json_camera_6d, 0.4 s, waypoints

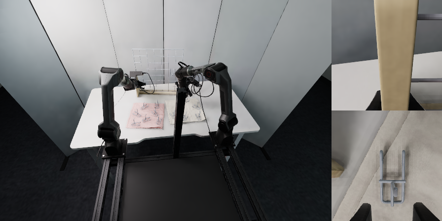R 138 -114 1111, 19 54 82, 59 61 -53, 29. L -228 -214 1179, 2 -25 97, 100 1 -2, 11. Camera 780, 0 -72 -70
{"right": {"position": [0.138, -0.114, 1.111], "rotation": [0.786, -0.585, 0.199, 0.588, 0.609, -0.532], "gripper": 0.029}, "left": {"position": [-0.228, -0.214, 1.179], "rotation": [0.001, -0.968, -0.252, 1.000, 0.007, -0.023], "gripper": 0.011}}

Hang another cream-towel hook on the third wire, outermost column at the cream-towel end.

{"right": {"position": [0.149, -0.103, 1.126], "rotation": [0.802, -0.513, 0.305, 0.592, 0.619, -0.516], "gripper": 0.030}, "left": {"position": [-0.228, -0.214, 1.179], "rotation": [0.000, -0.968, -0.252, 1.000, 0.006, -0.023], "gripper": 0.000}}
